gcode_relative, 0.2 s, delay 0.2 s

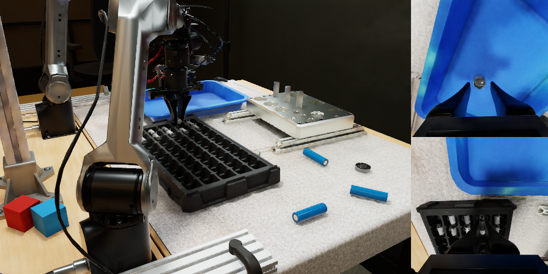R 262 98 50, 2 1 -100, 100 1 2, 11. L 362 317 38, 3 1 -100, 48 -88 1, 40. Camera -100 -707 375, 44 80 -40, 87 -48 0

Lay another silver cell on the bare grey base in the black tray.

T1 G91 G1 X-0.1 Y-0.5 Z-1.6 A0.0 B0.0 C0.0 S5.2
T2 G91 G1 X-0.7 Y-0.3 Z-2.0 A0.0 B0.0 C0.0 S40.8
